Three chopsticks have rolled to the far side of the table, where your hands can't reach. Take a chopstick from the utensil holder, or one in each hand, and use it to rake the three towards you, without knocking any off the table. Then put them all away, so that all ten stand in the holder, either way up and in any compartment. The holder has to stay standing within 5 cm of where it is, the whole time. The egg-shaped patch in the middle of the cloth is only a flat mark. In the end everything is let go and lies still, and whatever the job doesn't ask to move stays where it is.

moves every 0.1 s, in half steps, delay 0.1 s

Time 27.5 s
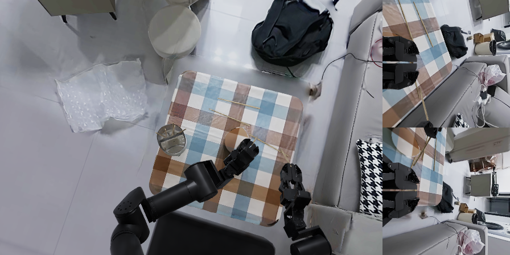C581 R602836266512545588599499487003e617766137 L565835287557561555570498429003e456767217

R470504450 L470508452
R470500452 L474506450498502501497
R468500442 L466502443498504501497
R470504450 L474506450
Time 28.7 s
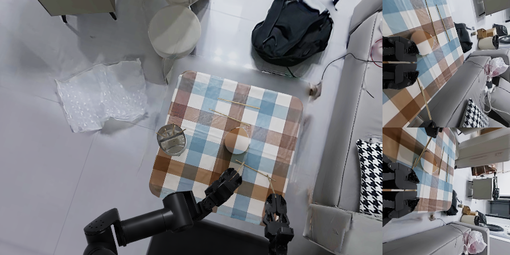C581 R586837237511546588599500488003e614760118 L548836259559561553568499426003e434764202

R470504450e486488467 L471506449498504501497
R472502455e485488470 L476506454
R473498453 L471500454
R484478483 L485480480
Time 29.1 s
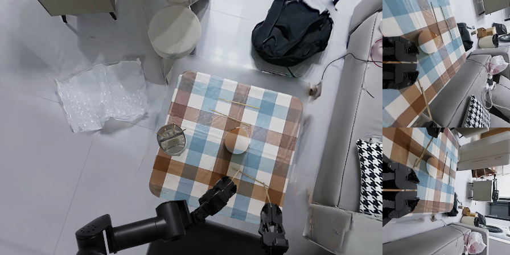C581 R581837228510546588599499489003e613757113 L542836249559561552567499425003e429761199

R496454521 L500456520
R502456560503496501497 L506458559502496499497
R497478573 L500482570502494499497e511506510
R498490575500496500497 L496496567500492500497e517510508
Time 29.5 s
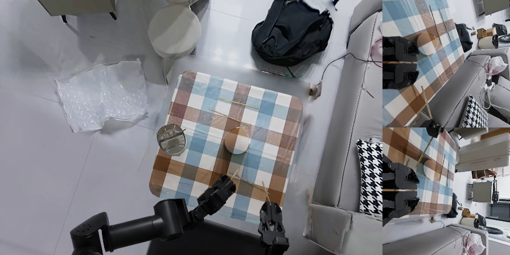C581 R580832232509547588600500490003e614757114 L541831253559562552567498426003e427759201

R495492574500496500497 L495496568500490500497
R496492576500496500497 L496498567499492503497
R495496574498496501497 L497496569501492502497
R497498573500496500497 L498494571500492500497
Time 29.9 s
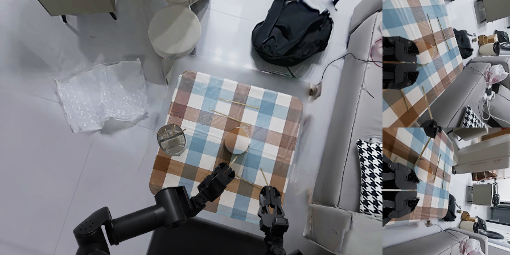C581 R579831247506548588600500493003e613763123 L540831266555563555571499430003e430760204

R497498573500494500497e481528546 L496498567500492500497
R496500571e479526546 L495496570500492500497
R500496574500498500497 L496498567498492501497
R498498575500496500497 L498496571500492500497
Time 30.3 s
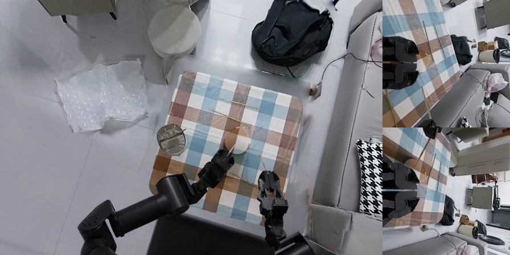C581 R578831262504548587600500496003e609768133 L539831279552564557575498434003e434762208

R499498572500496500497 L499496568500492500497
R496500571498496501497 L496496567501492502497
R494500572498496501497 L497496569500492500497e531510517
R496498571499496498497 L496496567500492500497e533510516
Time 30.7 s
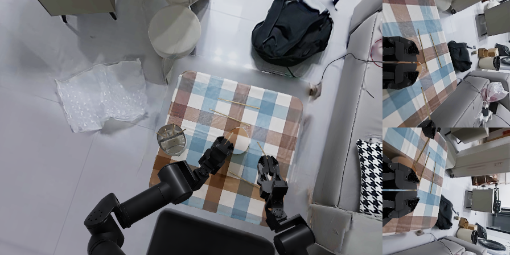C581 R577830279501549587600500498003e607772147 L539831294548565560579498439003e440763213

R495500570497496499497 L495496568500492500497
R494502572498494501497 L495496570498492501497
R494500572 L495494570499492503497
R498502571497496499497 L499494568500492500497
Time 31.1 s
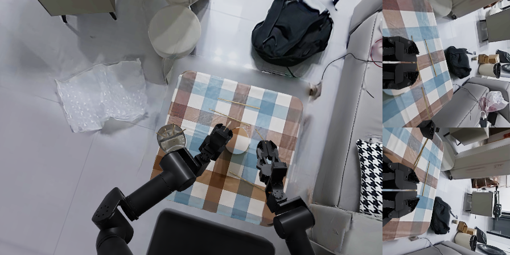C581 R577830292499550587600500501003e604773159 L538831306544566561582499443003e446763217

R495502570 L499496568500492500497
R499498572500496500497 L496496567500492500497
R495500568498496501497 L496492567500492500497
R498502562497496499497 L495494559501492502497
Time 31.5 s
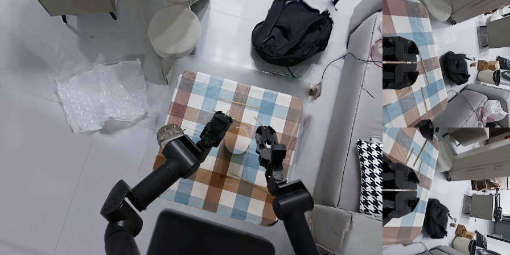C581 R576830306497551586600501504003e601771173 L537831318540566563585498447003e452762223

R496500552e501478558 L497496549501494502497
R500502539e506478550 L500498539
R501502528 L499496529500498500497
R501502522499498498497 L500496524500496500497
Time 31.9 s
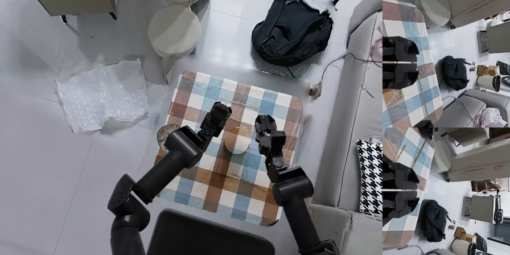C581 R576830317496551586600500505003e600767184 L536830328537567565587499451003e458761228

R495502519 L502498519
R497500519 L500496520
R497502514e507486521 L499496518
R497502512500498500497e510484522 L500496515500498500497
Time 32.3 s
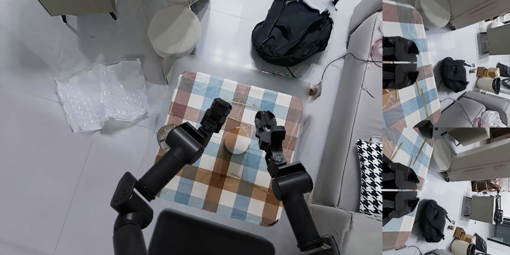C581 R575830320495551586600501505003e598765188 L536831331536567565588499452003e460760230

R504500514 L502498514
R501502513 L502498514
R496502511498498501497 L499498513500498500497
R496500506 L501496508
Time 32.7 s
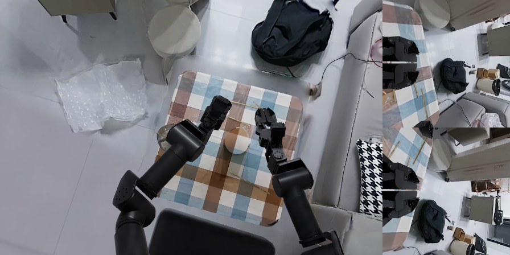C581 R575830323494552585600500506003e599763192 L536831334535567565588499453003e462759231

L502496504
hold
R497504497
R497502497
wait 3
R497516499 L502512499
R497530499 L502524499
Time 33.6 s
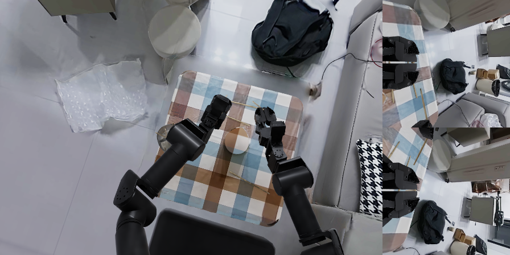C581 R575830324494552585600500507003e598763193 L536830334535567565588499453003e462759231

R497530499 L502528495
R500520500 L500522496
R501514502 L501518497
R500514500e501490513 L501518497
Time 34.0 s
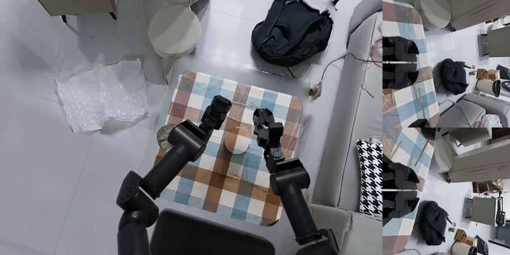C581 R574835324494552585600500507003e596762194 L536834334535567566589499453003e464760231

R498508490e515496500 L500512489
R501508478 L496506482
R496506471 L492508477
R489506470 L490510478
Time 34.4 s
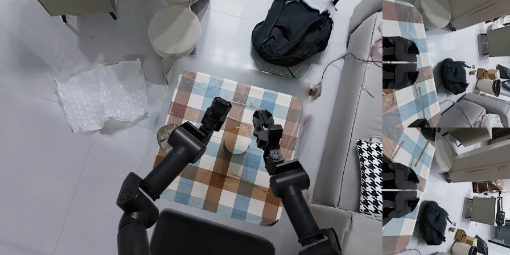C581 R574836321494552585600500507003e598763192 L536835332535567566588499453003e463761230

R485504465498498501497 L490508478
R482504460 L488506477
R480502454 L485506476
R474502450500498500497e526508465 L484508474
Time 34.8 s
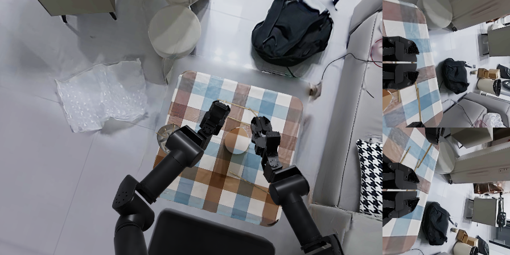C581 R571837313494552585600500507003e602765186 L535835328535566566588499453003e459762227

R470502450e525508467 L479508468
R468502451500496500497 L474508459
R466500456 L467508453
R472500460500498500497 L467508449
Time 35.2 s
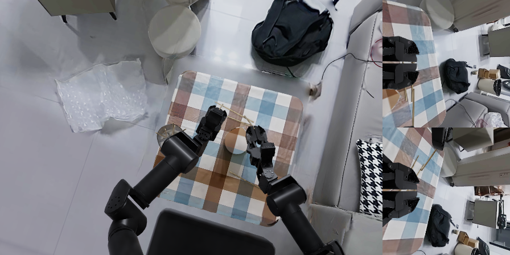C581 R566837304493552585600501508003e606767180 L530835322535566566588499453003e452763222

R476500465 L466510443
R481502467 L468508436
R486502469499498498497 L472508430
R488502468 L474508426
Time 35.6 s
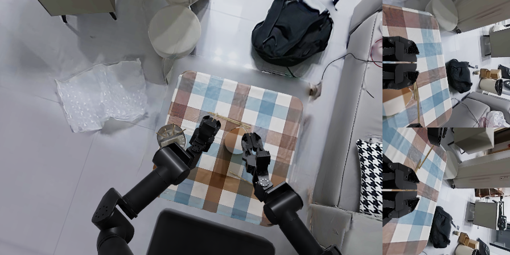C581 R562837298492552585600500509003e607768175 L525835312535567566588499453003e444763216

R492500466500498500497 L479508422
R492502462 L481508421
R495502474 L488508448
R496500460500498500497 L492508447e485504465
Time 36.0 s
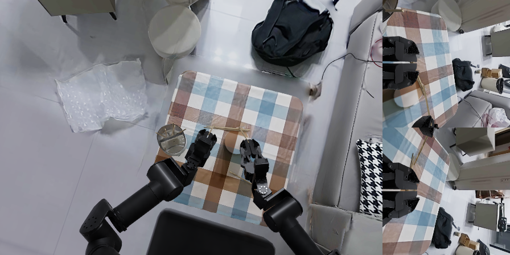C581 R560837291491552585599500510003e609769171 L521836298535567566588499453003e436763207

R497500443 L491506434e480502454
R498504455 L493510444
R491500454500496500497 L492508447
R495498439 L491504434
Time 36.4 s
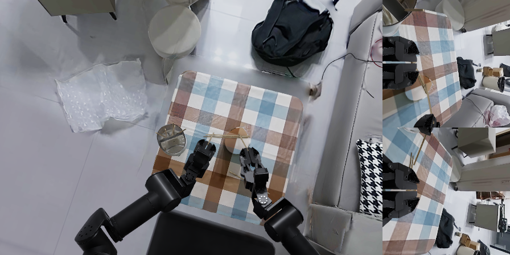C581 R560837283490552585599500511003e612769164 L520836288535567566588499453003e432763201

R496504450 L496508445
R492500451 L495508443
R496498441 L494504435
R496504450 L495510443
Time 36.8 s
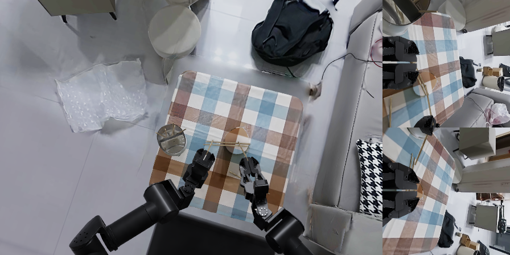C581 R559837272490552585599500512003e616768158 L519836278535566566589499454003e429762195

R492502457501498502497 L496508451
R498498460 L495504454
R499504457 L497506449
R496500467500498500497e502498471 L497506458
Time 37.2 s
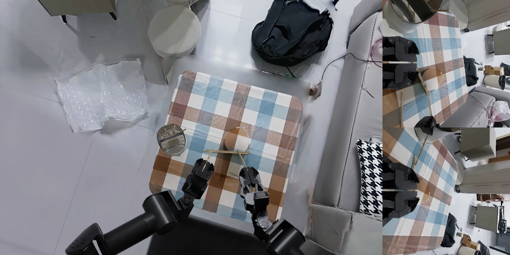C581 R558837262489552585599500513003e618767151 L518836268535567566589499454003e426760190

R497498473e501498473 L497504469
R501500478 L497504473
R499500483 L497504477
R501498487 L498504479
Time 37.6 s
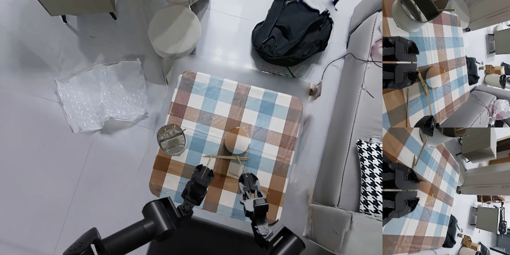C581 R558837258488552585599500514003e619766147 L518836264535567566589499453003e424759188

R500500485 L498504479
R501500487 L498504479
R500500485 L498504481
R500498491 L498504486e501502487
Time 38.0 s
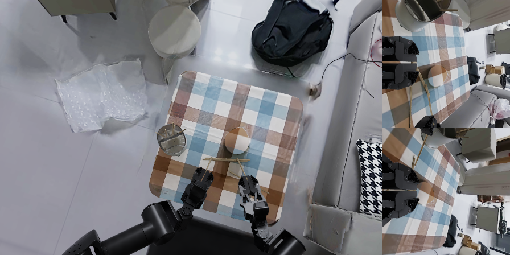C581 R558837255488552585599500514003e620766145 L518836261535567566589499453003e424759186

R500500496 L498504490e502502488
L499504494
L500504496
L500504496
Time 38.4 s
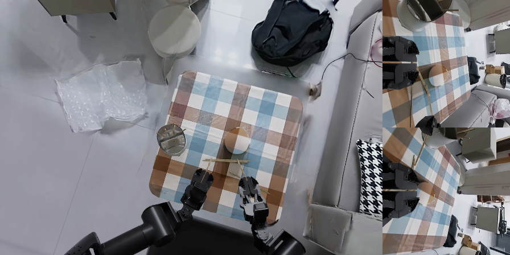C581 R558837254488552585599500514003e620766145 L518836260535567566589499454003e424759185

L500502496
L500502496
L498504496
L498504496
L498502496
L498502496
L498504496
L498504496
L498502496
R497468512498496501497 L497472508496498502497
R492438527 L494442522
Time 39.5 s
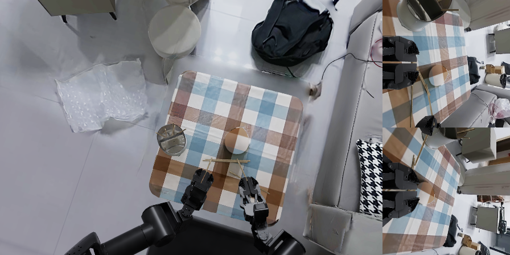C581 R558837254488553584599500514003e620765146 L518836260535568565589499454003e423758186

R466408547499486498497 L476414541492490497497
R439406544495476498497 L456410543484484494497
R431400547496472500497 L449406544484482494497
R428400549496472500497 L445410539484482494497
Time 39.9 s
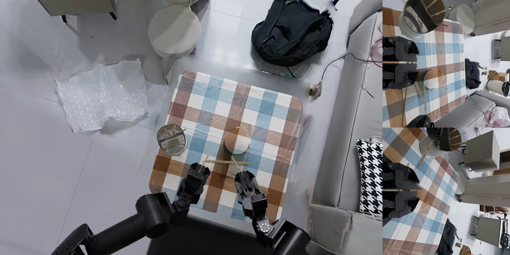C581 R550823260479558579597500526003e623763154 L512820266531573561592493462003e418753191

R428400549497472497497 L447410538482482495497
R429400548497472497497e472500591 L446412541482482495497e477466527
R428406551495472498497e460496598 L444414546484482494497e479462527
R423412553496472500497 L436420549484480494497
